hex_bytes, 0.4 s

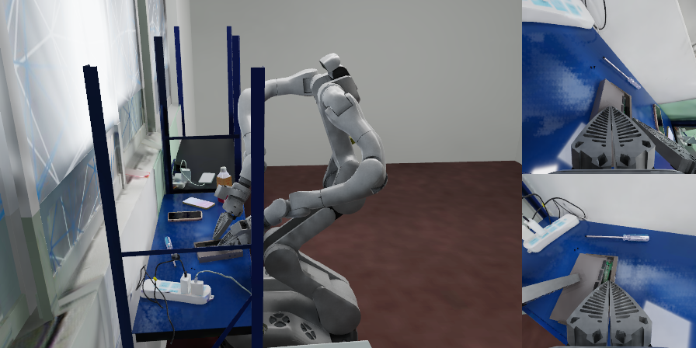R -185 890 1687, -47 81 -34, -46 11 88, 0. L -162 895 1597, -73 63 26, -35 -67 65, 0. Base. Camera 931, 0 34 94, 100 0 0

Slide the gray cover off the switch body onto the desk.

8017F97FF800800800FFF89070978880C7FE800FFF800800800
